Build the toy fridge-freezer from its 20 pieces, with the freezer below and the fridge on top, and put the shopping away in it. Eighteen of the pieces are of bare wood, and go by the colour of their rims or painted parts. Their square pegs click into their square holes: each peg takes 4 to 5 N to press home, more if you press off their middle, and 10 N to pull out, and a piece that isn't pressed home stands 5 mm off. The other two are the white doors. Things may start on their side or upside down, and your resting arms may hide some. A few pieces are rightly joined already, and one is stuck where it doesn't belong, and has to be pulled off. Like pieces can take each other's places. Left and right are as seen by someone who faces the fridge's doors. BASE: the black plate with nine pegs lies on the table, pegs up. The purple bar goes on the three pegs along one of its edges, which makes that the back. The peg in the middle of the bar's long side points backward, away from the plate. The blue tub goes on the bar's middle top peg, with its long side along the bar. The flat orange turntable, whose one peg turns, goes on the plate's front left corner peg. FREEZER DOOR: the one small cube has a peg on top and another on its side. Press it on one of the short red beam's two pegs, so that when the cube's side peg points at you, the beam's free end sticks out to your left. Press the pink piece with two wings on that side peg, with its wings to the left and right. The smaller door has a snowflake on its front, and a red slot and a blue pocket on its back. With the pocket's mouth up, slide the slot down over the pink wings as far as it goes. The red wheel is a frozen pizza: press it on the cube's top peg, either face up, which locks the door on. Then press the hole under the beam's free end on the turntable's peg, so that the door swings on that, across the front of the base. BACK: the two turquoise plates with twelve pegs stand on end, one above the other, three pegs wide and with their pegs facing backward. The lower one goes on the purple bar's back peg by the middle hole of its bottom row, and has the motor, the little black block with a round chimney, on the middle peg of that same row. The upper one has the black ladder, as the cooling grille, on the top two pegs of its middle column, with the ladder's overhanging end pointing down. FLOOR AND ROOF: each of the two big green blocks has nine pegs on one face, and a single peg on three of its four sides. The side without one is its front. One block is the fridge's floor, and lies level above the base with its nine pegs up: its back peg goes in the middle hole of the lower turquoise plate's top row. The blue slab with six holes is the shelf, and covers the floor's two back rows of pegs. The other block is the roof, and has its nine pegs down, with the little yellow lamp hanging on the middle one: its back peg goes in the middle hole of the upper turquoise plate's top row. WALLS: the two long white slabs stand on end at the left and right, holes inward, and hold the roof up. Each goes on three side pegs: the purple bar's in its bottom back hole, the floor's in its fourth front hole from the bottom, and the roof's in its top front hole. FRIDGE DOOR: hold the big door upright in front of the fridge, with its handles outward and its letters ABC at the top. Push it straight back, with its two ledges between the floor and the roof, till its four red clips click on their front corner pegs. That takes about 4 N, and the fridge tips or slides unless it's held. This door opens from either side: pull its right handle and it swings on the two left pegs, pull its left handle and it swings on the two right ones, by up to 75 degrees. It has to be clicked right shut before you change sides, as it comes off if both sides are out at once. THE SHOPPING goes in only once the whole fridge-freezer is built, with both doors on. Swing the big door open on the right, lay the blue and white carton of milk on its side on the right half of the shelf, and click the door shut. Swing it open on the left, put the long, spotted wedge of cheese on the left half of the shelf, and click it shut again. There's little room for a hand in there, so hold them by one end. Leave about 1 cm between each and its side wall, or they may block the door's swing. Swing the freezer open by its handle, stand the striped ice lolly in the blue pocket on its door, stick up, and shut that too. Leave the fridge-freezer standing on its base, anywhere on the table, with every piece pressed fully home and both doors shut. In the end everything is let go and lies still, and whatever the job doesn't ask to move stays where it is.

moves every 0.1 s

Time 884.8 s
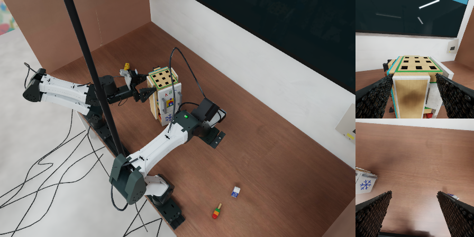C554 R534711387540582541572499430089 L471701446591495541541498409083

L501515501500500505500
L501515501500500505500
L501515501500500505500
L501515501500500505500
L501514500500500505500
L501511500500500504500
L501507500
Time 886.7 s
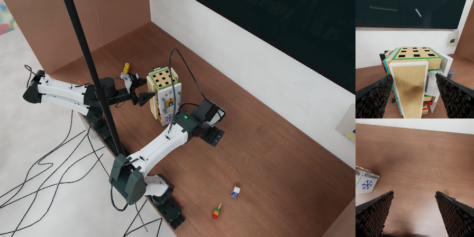C554 R533711389539580546576500435080 L468706444592502539539502408083

R483502521510478499491 L474466494498498493500
R481502522510476499488 L481464500498499499500
R480502523510475499491 L487464505498500505500
R480504522510475499487 L497462507497504509500
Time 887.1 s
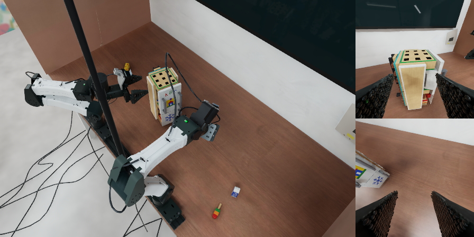C554 R529713397528574561589505454064 L462700444592509539538504408083

R480505522510476500491 L504463506496508511500
R480504522510476500488 L511470502495512514500
R480504523510475500491 L514473496495516515500
R479505523511474500487 L515474494496518515488
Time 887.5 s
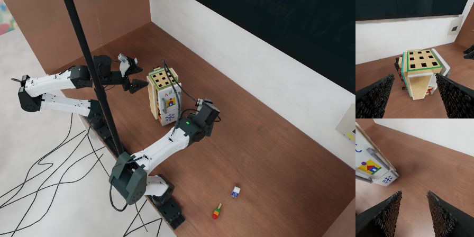C554 R525713404515567572596506474050 L463694448589528535535505406083

R478505523511474500491 L515475494497518516488
R478504522511474500488 L515477495498518516469
R478503522511474500492 L515478497499518515475
R477502522512474500488 L514480499499518515466
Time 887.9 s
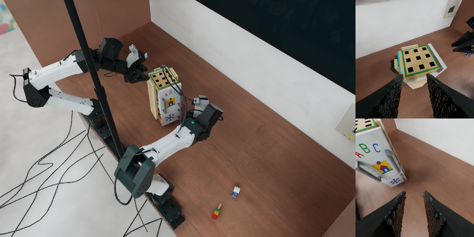C554 R521715411498559581600507498034 L467691449583552520521504402048

R477501521512474499491 L513481500500517515477
R478499521512474499494 L513482501500517514471
R477496522513473498500 L513485504501516514481
R478494523514474498500 L512488505501515513487
